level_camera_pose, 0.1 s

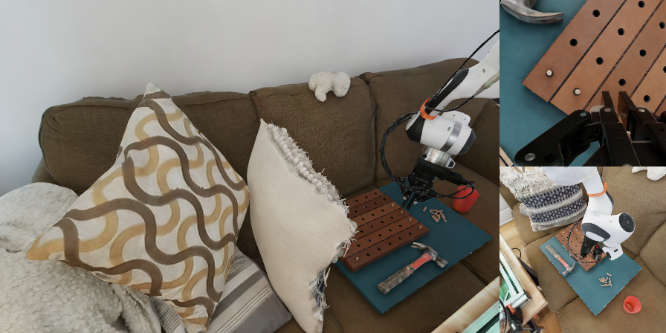R 598 752 805, -28 91 -29, -89 -14 42, 13. Camera 880, 3 60 80, 100 -5 0
R650688451472591471411486542013

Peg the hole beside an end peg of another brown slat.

R659686452479595475405487529013
